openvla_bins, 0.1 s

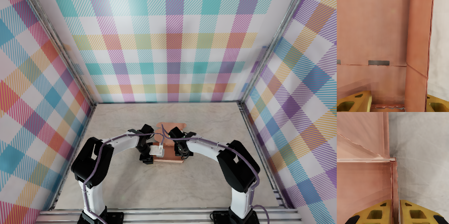R 86 237 877, 4 42 91, 100 4 -6, 6. L -95 270 876, 31 65 69, -5 74 -68, 39. Camera 860, -1 -64 -77

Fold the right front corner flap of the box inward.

128 128 128 128 128 128 0 130 126 130 128 129 127 110
